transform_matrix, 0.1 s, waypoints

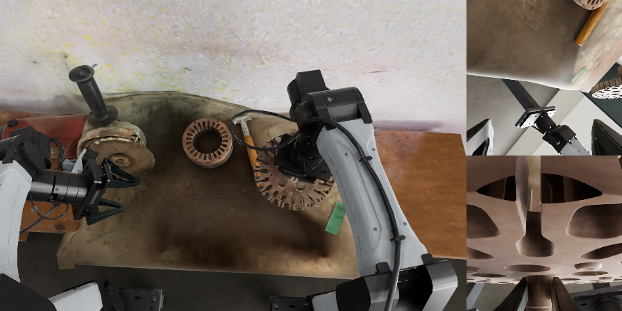R 272 -155 194, -3 6 -100, -27 -96 -5, 17. L 215 189 180, 13 -71 -69, 60 -50 63, 71. Camera 40 -41 822, 39 2 -92, 5 -100 0
right matrix: 0.961 -0.275 -0.029 0.272 -0.273 -0.960 0.062 -0.155 -0.045 -0.052 -0.998 0.194; gripper: 0.017
left matrix: 0.793 0.596 0.126 0.215 0.490 -0.501 -0.714 0.189 -0.363 0.627 -0.689 0.180; gripper: 0.071

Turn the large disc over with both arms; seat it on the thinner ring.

right matrix: 0.998 -0.037 0.042 0.239 -0.041 -0.994 0.098 -0.106 0.038 -0.100 -0.994 0.221; gripper: 0.000
left matrix: 0.645 0.750 0.147 0.205 0.490 -0.259 -0.832 0.172 -0.586 0.609 -0.534 0.173; gripper: 0.070
